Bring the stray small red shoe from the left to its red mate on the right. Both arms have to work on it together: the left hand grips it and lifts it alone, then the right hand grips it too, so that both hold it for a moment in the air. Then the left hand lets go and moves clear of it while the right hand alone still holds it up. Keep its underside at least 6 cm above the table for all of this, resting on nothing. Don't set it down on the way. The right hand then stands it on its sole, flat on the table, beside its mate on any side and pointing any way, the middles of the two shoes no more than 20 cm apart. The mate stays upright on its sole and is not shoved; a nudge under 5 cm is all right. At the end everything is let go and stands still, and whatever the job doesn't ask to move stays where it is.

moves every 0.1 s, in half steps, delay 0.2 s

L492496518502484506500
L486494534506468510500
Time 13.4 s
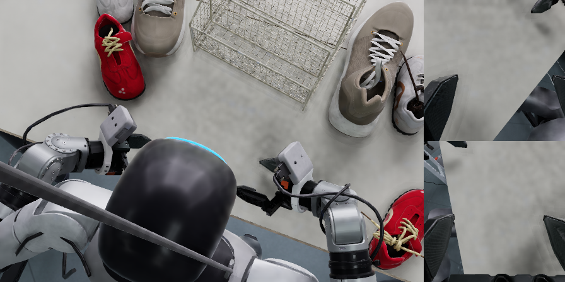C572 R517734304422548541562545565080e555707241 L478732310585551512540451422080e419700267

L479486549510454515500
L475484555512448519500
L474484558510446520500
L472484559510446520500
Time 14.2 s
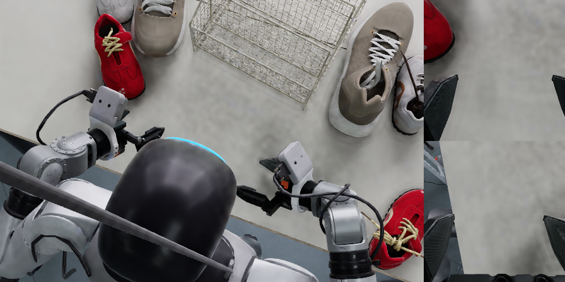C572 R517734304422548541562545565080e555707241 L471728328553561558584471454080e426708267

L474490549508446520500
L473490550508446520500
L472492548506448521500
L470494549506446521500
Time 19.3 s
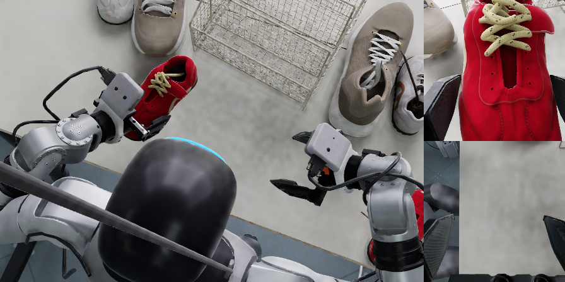C572 R530707304425558532546512588080e567690246 L478714330563555555566499425075e419701280

R522474506510496492500e509468496 L551502475497556499490
R520476507508496493500e509466494 L552502475497558499490e501468556
R516478507507496495500 L552502475498558501490e507468562
R509484505506500500500 L552504475497558499490
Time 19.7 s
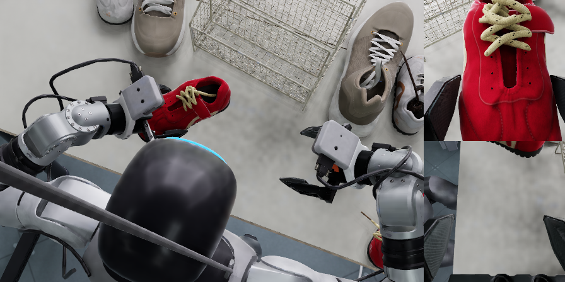C572 R533703304426560531542506590080e568687246 L488713325579554528533500406075e419697288

R508490503 L552504475496556500490
R508492503 L549508476496556501490
R507492506 L546510475497554503490
R506492504e502480495 L539512480497548503490
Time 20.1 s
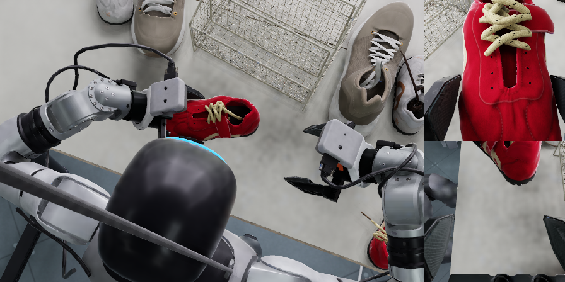C572 R534702304426560531541504591080e568684246 L499712320585553497496500400075e423693300

R506494504e504478494 L536510481496542501490
R503496501 L528508489496532501490
R501500502 L523504493498526501490
L513500501500514500490
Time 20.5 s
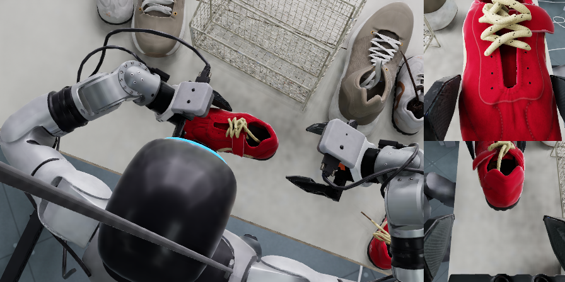C572 R534701304427561532541502591080e569682245 L507713316579554471466499406075e431694309

L506498504
L500494506
L503490507
L503490507
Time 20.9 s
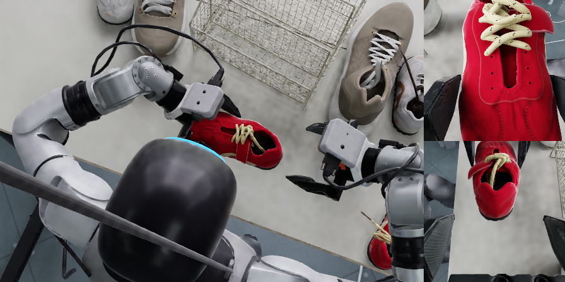C572 R535701304427560532542502591080e569682245 L509715315575555463457498410075e435694312

L503490507
L503490507
L502492506
L501494502
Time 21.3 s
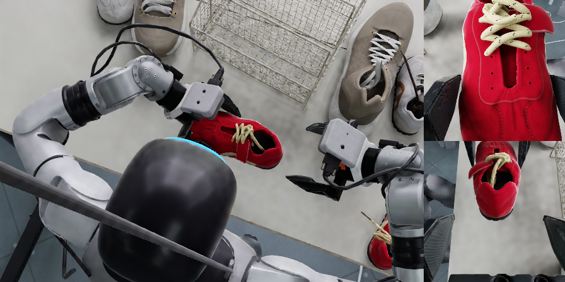C572 R535701304427560532542502591080e569682245 L509715315575555463457498410075e435694312

hold
hold
hold
hold
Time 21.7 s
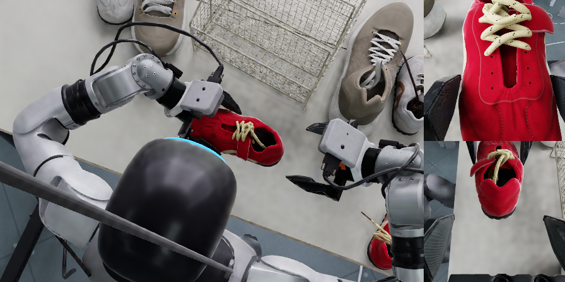C572 R535701304427560532542502591080e569682245 L509714316576554464458499409075e435694312

R475518512
R452538526499500498500
R438548529
R443552525
R455544518
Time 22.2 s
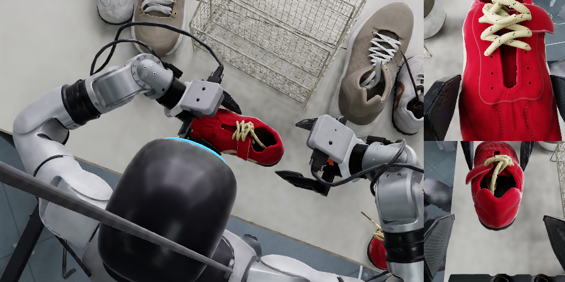C572 R529704307426559533542502591080e568684248 L509714316576554464458499409075e435694312

R463536515
R474526510
R481518507
R489510504500498496466
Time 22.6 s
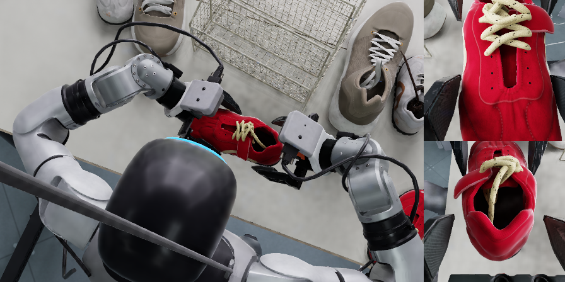C572 R522711311426560532542504591080e567689253 L509714316576554464458499409075e435694312

R493502503501498497466
R496500500501498497480
R496500501502500499482
R496500501502498499482
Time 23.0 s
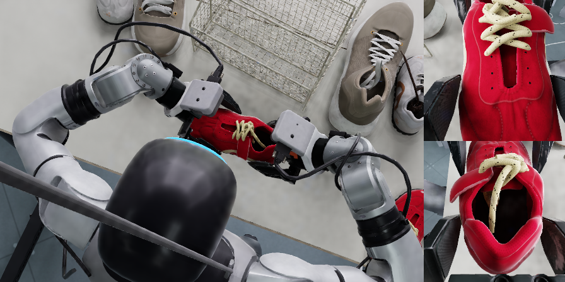C572 R520713311427561531542504591066e567690255 L509714316576554464458499409075e435694312

R496498501502498499482
hold
hold
hold
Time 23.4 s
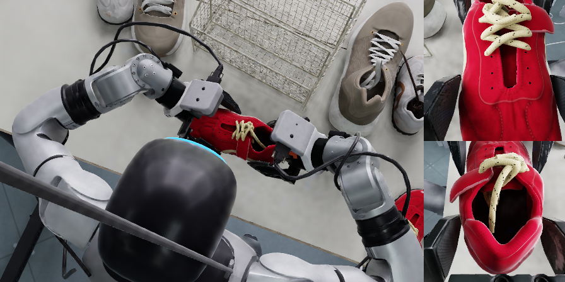C572 R520713311427561531542504591066e566690255 L509714316576554464458499409075e435694312

hold
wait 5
L502500499498500501514
L502500499498500501507
L500500500500500500505
